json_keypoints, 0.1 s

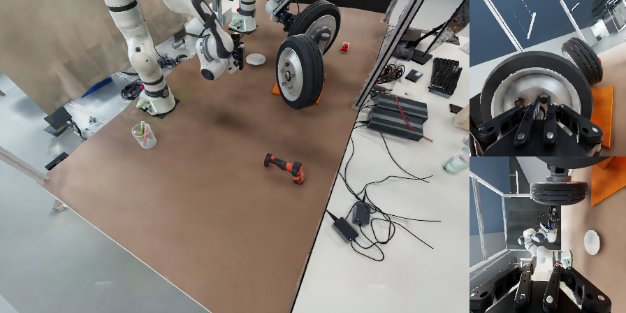R 285 -97 261, -3 100 0, 0 0 -100, 40. L 499 246 229, 82 -57 1, -48 -69 -54, 20. Camera 853 -1130 863, -29 48 -83, 87 50 -2
{"right": {"points": [288.7, -216.6, 261.4, 284.8, -96.7, 291.3, 284.7, -96.7, 231.4]}, "left": {"points": [400.1, 314.9, 228.4, 489.1, 232.6, 218.5, 508.2, 260.2, 240.0]}}

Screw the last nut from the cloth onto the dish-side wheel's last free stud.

{"right": {"points": [288.7, -216.7, 261.4, 284.8, -96.8, 291.6, 284.7, -96.8, 231.2]}, "left": {"points": [397.0, 314.3, 228.7, 493.6, 242.8, 220.0, 498.1, 249.6, 238.6]}}
